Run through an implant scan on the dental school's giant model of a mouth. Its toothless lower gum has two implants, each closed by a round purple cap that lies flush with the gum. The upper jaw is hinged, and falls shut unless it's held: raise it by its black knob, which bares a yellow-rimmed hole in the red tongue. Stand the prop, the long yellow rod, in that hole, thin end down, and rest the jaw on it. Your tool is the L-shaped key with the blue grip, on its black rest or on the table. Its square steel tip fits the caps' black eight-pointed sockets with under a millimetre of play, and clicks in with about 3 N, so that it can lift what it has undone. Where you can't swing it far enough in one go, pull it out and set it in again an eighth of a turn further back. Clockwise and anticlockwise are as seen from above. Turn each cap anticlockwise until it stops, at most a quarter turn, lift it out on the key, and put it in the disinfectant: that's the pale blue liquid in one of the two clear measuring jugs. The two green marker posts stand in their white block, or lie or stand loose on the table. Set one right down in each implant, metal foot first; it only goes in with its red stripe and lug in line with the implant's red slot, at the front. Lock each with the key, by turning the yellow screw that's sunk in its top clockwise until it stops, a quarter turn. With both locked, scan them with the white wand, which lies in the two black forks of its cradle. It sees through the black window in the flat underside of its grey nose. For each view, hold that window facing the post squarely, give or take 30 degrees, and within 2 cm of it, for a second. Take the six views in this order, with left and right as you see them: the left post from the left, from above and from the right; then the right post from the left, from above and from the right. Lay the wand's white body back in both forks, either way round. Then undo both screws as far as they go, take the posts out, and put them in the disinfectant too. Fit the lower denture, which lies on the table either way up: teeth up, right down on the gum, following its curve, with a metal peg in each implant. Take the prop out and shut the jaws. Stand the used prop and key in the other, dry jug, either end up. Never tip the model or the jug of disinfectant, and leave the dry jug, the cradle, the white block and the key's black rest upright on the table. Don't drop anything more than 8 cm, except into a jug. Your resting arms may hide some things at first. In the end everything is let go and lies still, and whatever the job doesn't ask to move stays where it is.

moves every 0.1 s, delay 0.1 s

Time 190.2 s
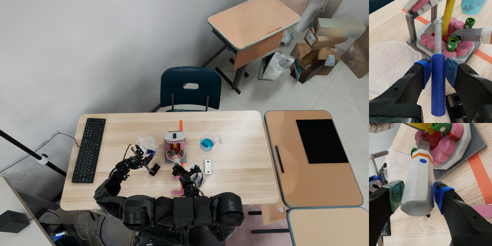C561 R492798352466547581553581475032e540759267 L461794368570541559565500424016e421740294

R498497502496504509490
R499499500499501503490e503500502
hold
hold
R501498502
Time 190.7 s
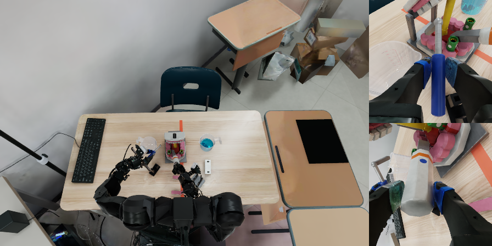C561 R491798351466549580545583468032e539759267 L461794368570541559565500424016e421740294

R501498502
R501498501
hold
hold
hold
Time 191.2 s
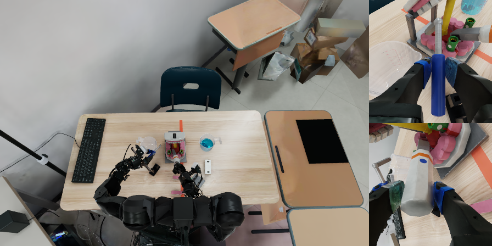C561 R491797352466548581545584469032e540759268 L461794368570541559565500424016e421740294

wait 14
R501499501501496494490
R502497502503491489490
R505495504504489485490
R506495503504489484490
R504495503504489485490
R505495503503489485490
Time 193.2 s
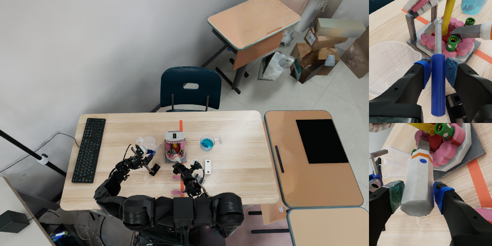C561 R493796352463552577568572484032e546759272 L461794368570541559565500424016e421740294

R505495503503489485490
R505494504504488485490
R505495503504488484490
R506495504504489484490
R504495503504489485490
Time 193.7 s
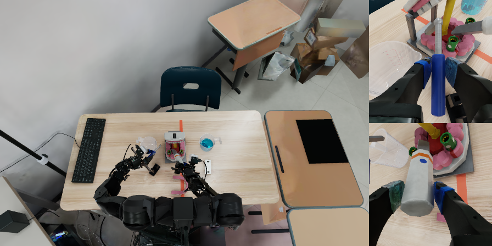C561 R495794353462558572586551504032e553758279 L461794368570541559565500424016e421740294

R504494504504489485490e506498510
R504495504504489484490e504498508
R504495504504490485490
R504493505505490485490
R504495503504489485490
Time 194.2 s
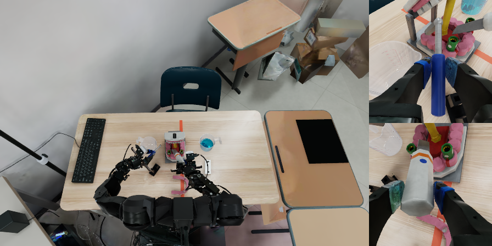C561 R496792354464564568593526525032e557756285 L461794368570541559565500424016e421740294

R504495504504489485490e502498509
R504495505504490485490e499499506
R502495504504490486490
R500494504504489486490
R501495503504488485490
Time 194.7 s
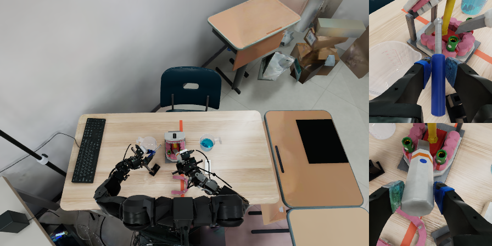C561 R497790355468569565589500545032e559754291 L461794368570541559565500424016e421740294

R503496504504489485490e499498509
R500495504505489485490e497499508
R498495503504490486490
R497495503504489486490
R499496504504489486490
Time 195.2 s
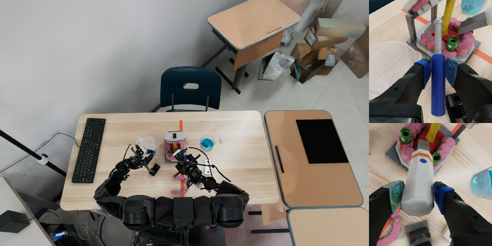C561 R498789356474573563574473561032e559752298 L461794368570541559565500424016e421740294

R499497504504489485490
R500497504504489485490
R498497503504489486490
R499497503504490486490
R498497503504489486490
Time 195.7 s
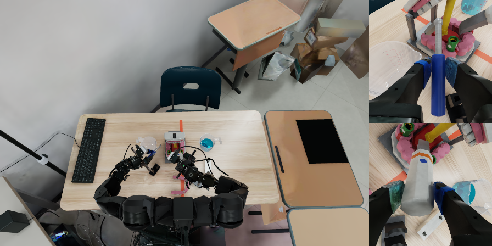C561 R498788357480575563553454571032e559750303 L461794368570541559565500424016e421740294

R498497503504489485490
R498498503504489485490e491503502
R497499502504489486490e490505499
R497500501504490487490
R498501501504490485490
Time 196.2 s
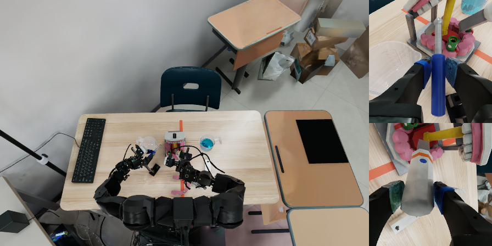C561 R497788357487575565520438576032e555749306 L461794368570541559565500424016e421740294

R497500501504489485490
R497498503504489486490e490505498
R498499502503490486490e490508493
R498500500503492488490
R499500500502496493490
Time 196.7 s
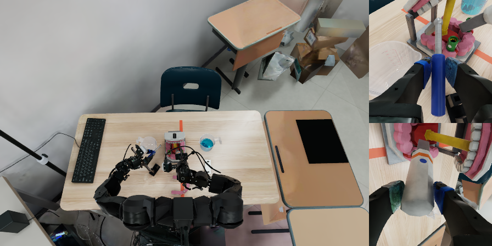C561 R496787357493573567491432573032e552750307 L461794368570541559565500424016e421740294

hold
R499498502
R499499502
R499499502
R499499502
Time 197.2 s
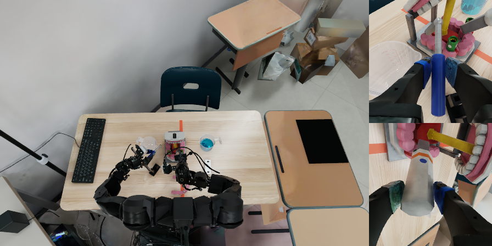C561 R496788357494574568485432572032e552750307 L461794368570541559565500424016e421740294

R499499501
hold
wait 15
R503500499500502507490
R506500499500504514490
R511500498501506517490
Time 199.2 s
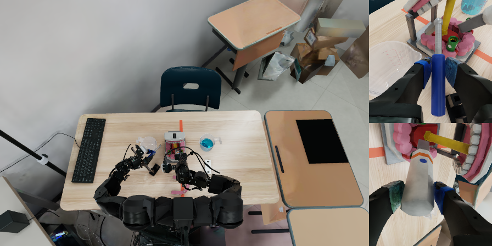C561 R497787357489572568495431572032e554751305 L461794368570541559565500424016e421740294

R511500497501506518490e520504476
R509500496501505519490e518503474
R510502496500505519490
R510502497501505518490
R510503497501506518490
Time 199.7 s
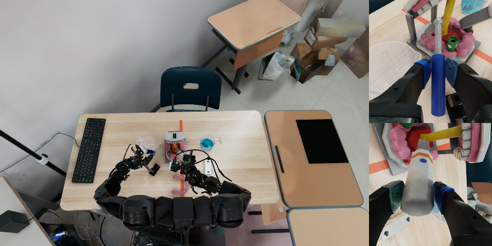C561 R501788357473565571524433570032e563751295 L461794368570541559565500424016e421740294

R510505496501505519490
R511507497501505518490
R512508497500506517490
R511509497500506518490
R511509497501505518490
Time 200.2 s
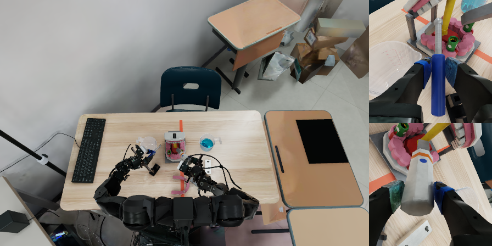C561 R505790355460553575552446566032e569750287 L461794368570541559565500424016e421740294

R511510497501505518490
R511511497501506518490
R509510497501506518490
R508510497501505516490
R505509497501504514490
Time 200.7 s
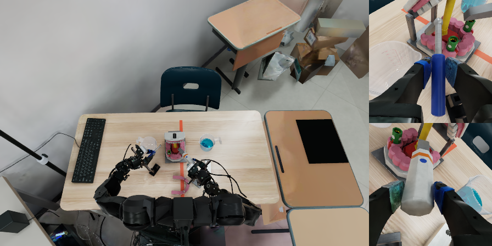C561 R509795354452538579572464560032e569750281 L461794368570541559565500424016e421740294

R504507498500503512490
R502505498500502508490
R502504499501502508490
R502504498501502510490
R504506498500503511490
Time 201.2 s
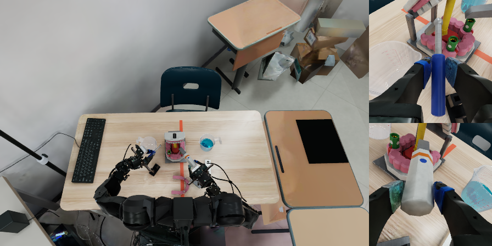C561 R511797354450529582579475557032e567751278 L461794368570541559565500424016e421740294

R503505498500502507490
R500501499500501503490
R499498500
R499498500
R499498500
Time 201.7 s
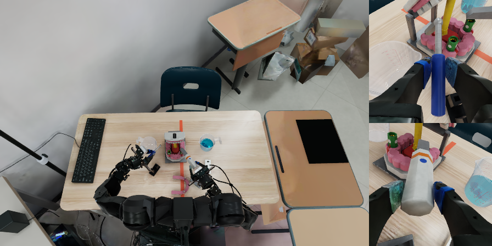C561 R512799353451527583581481555032e566752278 L461794368570541559565500424016e421740294

R499498500
R499498500
hold
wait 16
R499499499497503506490
R498498498494506511490
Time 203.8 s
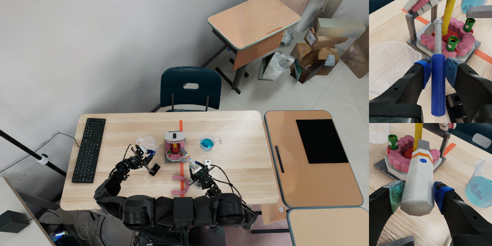C561 R512798353451526583582483554032e565752277 L461794368570541559565500424016e421740294

R497498497493508514490
R497499497492509514490
R498499497492509514490
R497499497491508515490
R497499498491508515490
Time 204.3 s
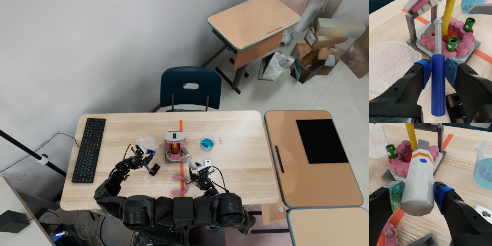C561 R512798352457527586590510542032e563753273 L461794368570541559565500424016e421740294

R496499498492509514490
R496499498492509514490
R496499498491508514490
R497499499492508514490
R495498499492508515490
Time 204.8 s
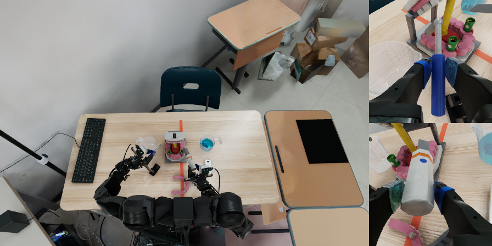C561 R511797351465531588589540521032e559755269 L461794368570541559565500424016e421740294

R495499499491509515490
R496499499492509514490
R495499500492509514490
R495500499491508515490
R495499500492508515490
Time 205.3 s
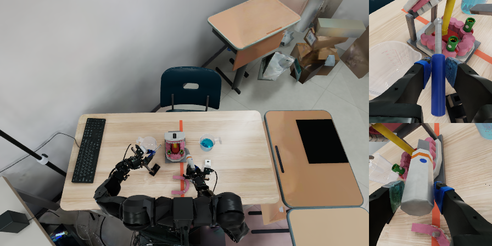C561 R510797351470537588577564499032e554756265 L461794368570541559565500424016e421740294

R495499500492508514490
R494499500492508515490
R495499501492509515490
R495499501491509515490
R494499501491508515490
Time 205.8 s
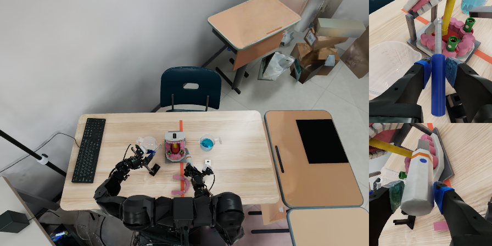C561 R509797351475543587559578479032e549757263 L461794368570541559565500424016e421740294

R494499501493507514490
R495500501493507513490
R496500500496504508490
R496499500
R497499500
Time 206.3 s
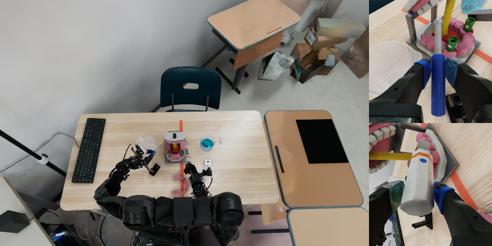C561 R507797352476547585541584465032e544757262 L461794368570541559565500424016e421740294

R497499500
R497500500
R497500500
R498500500
hold
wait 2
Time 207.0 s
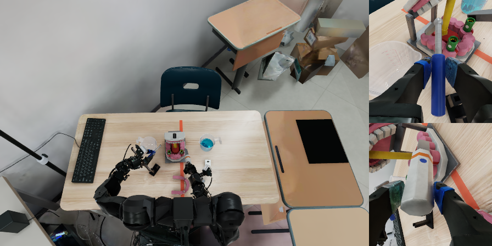C561 R507797351475547585541584465032e544757261 L461794368570541559565500424016e421740294

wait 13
R501491495
R502481490500499499490
R504480489502498498490
R507483492504497496490
R507493493505496494490
R507499494506495493490
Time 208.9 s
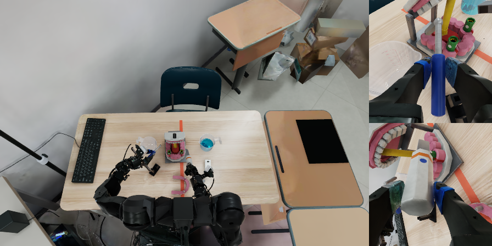C561 R508790348475545585544584468032e547755257 L461794368570541559565500424016e421740294

R510505493508492490490
R512507492509490487490
R513509491510490486490e517494498
R512508492511489487490
R513507493511490487490
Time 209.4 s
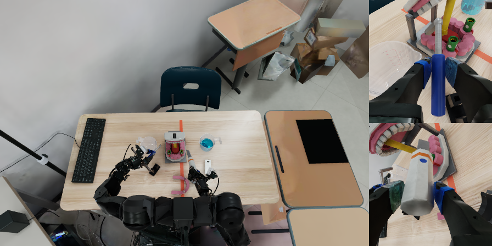C561 R512792344466534588562578493032e555752257 L461794368570541559565500424016e421740294

R515506495511490486490
R512505494511490486490
R512507493511490486490
R511506493511489487490
R511506494512489487490
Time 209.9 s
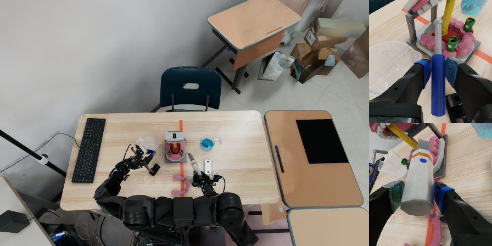C561 R518795341457525587577561520032e562750258 L461794368570541559565500424016e421740294

R510506494512490487490
R509507494511490487490
R509506494511490486490
R509505495512490486490
R508505495512490487490
